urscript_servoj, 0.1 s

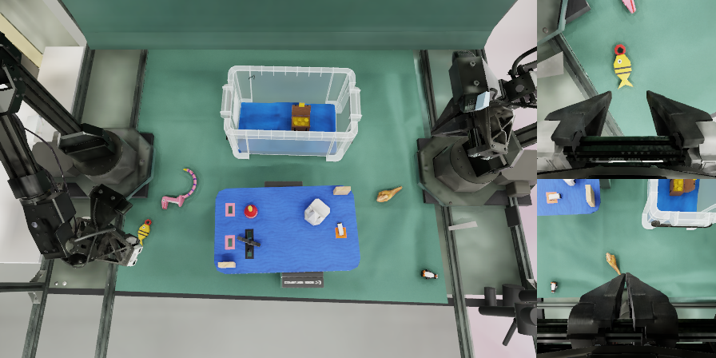R joints 16 -46 25 -6 86 14, -28 -272 311, 0 43 -91, 100 1 0, 0. L joints -76 -8 45 14 64 -148, -202 371 79, 24 -17 -96, -43 -90 5, 41. Camera -302 24 873, 30 2 -95, 2 -100 -1
servoj([0.2776, -0.7943, 0.4298, -0.1047, 1.4958, 0.2381]) # right
rq_move(255) # right
servoj([-1.3275, -0.1311, 0.7834, 0.2450, 1.1250, -2.5771]) # left
rq_move(114) # left

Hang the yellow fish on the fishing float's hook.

servoj([-1.3058, -0.0812, 0.7576, 0.2222, 1.1590, -2.6138]) # left
